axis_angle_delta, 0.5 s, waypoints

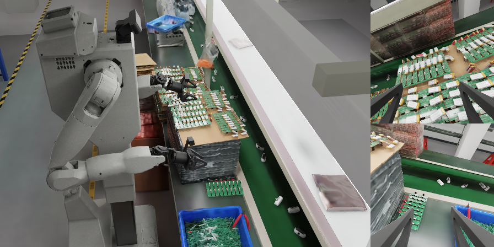R 412 -231 269, 94 8 -33, 14 -98 17, 58. L 447 245 360, 92 0 -38, -13 -94 -30, 89. Camera 147 -1592 1426, 11 82 -56, 99 -13 0

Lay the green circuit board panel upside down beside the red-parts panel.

right position: -5.8 4.2 2.2; rotation: -0.74 -0.23 0.63 25.8; gripper: 3.1
